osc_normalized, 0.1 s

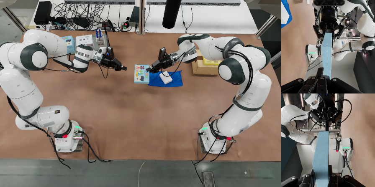R 358 -40 272, -48 88 -2, 2 -1 -100, 27. L 380 119 262, -39 -92 -1, 0 -1 100, 0. Camera -204 25 1159, 40 -2 -91, 1 -100 2

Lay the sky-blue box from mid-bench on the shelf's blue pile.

[0.002, 0.000, 0.000, 0.002, -0.002, -0.003, 1.00, -0.002, -0.001, -0.002, 0.000, 0.000, 0.000, 1.00]
